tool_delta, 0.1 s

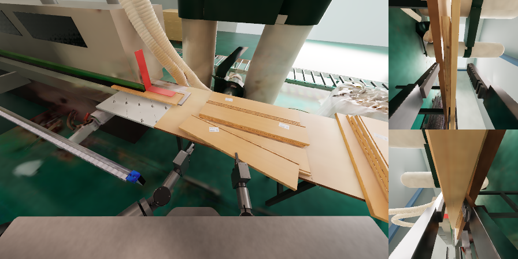R 232 600 344, 7 1 100, 0 100 -1, 18. L -8 602 396, 47 -1 88, -1 -100 -1, 40. Base. Camera 629, 1 74 67, 100 -1 0

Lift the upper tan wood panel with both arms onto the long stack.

R508500502500490500482 L500500500500500500499 B500500500
